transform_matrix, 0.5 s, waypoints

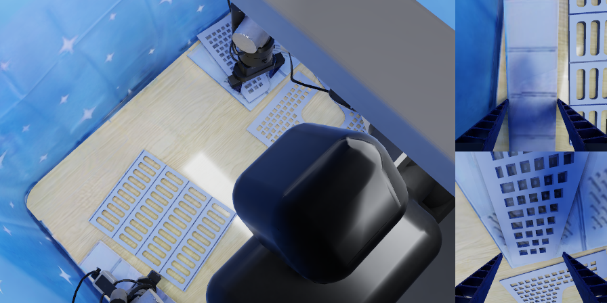R 406 -328 36, 0 1 -100, -29 -96 -1, 103. L 208 313 26, 30 5 -95, 14 -99 0, 87. Camera 89 97 1156, 19 -19 -96, -70 -71 0
right matrix: 0.956 -0.293 0.002 0.406 -0.293 -0.956 0.006 -0.328 0.000 -0.006 -1.000 0.036; gripper: 0.103
left matrix: 0.943 0.142 0.301 0.208 0.134 -0.990 0.047 0.313 0.305 -0.004 -0.952 0.026; gripper: 0.087

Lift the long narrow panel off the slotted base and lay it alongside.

right matrix: 0.956 -0.292 0.001 0.406 -0.292 -0.956 0.006 -0.328 0.000 -0.006 -1.000 0.036
left matrix: 0.946 0.143 0.292 0.205 0.136 -0.990 0.045 0.313 0.295 -0.003 -0.955 0.016; gripper: 0.073
